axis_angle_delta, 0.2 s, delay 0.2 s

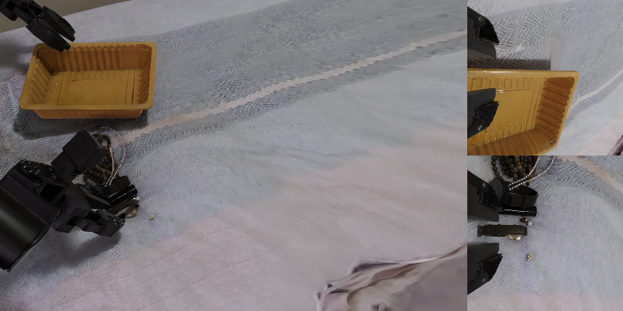R 445 -141 45, 52 24 -82, 23 -96 -14, 29. L 498 315 119, 57 -45 -69, -38 -89 26, 41. Camera 408 -733 818, 29 60 -75, 90 -44 0

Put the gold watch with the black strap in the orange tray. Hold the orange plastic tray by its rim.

right position: 1.1 0.7 -1.6; rotation: 0.51 0.84 0.15 0.1; gripper: 0.0
left position: 0.9 -0.7 -0.9; rotation: -0.35 -0.93 0.10 0.2; gripper: 0.3
